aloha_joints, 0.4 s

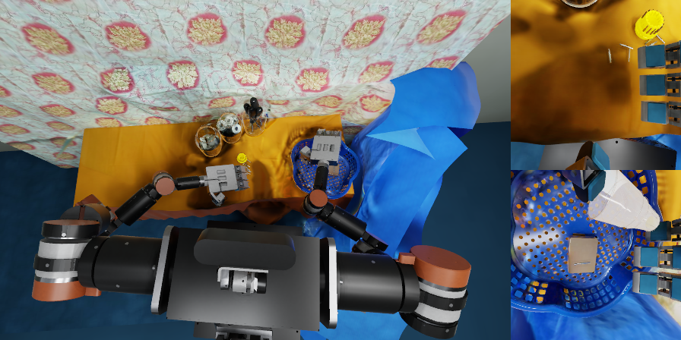R joints 119 -99 26 70 -57 -73 -112, 479 -259 137, -12 -23 -97, -75 66 -6, 58, tips -99 -55 142, -121 -143 145, -81 -139 137, -54 -155 134. L joints -102 -70 -48 96 -75 -38 -114, 298 126 88, 3 27 -96, 73 -66 -16, 55, tips -102 59 139, -108 130 141, -80 143 138, -50 153 133. Camera 36 -15 1238, 31 2 -95, 7 -100 0
[-1.779, -1.220, -0.845, 1.679, -1.303, -0.658, -1.990, 0.38, -0.102, 0.059, 0.139, -0.108, 0.130, 0.141, -0.080, 0.143, 0.138, -0.050, 0.153, 0.133, 2.074, -1.723, 0.458, 1.213, -0.994, -1.277, -1.959, 0.41, -0.099, -0.055, 0.142, -0.121, -0.143, 0.145, -0.081, -0.139, 0.137, -0.054, -0.155, 0.134]

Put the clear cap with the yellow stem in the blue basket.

[-1.779, -1.220, -0.845, 1.679, -1.303, -0.658, -1.990, 0.39, -0.102, 0.060, 0.139, -0.108, 0.129, 0.141, -0.079, 0.143, 0.138, -0.050, 0.153, 0.132, 2.046, -1.650, 0.399, 1.204, -1.008, -1.242, -1.835, 0.40, -0.098, -0.055, 0.142, -0.121, -0.143, 0.145, -0.081, -0.140, 0.137, -0.054, -0.155, 0.134]
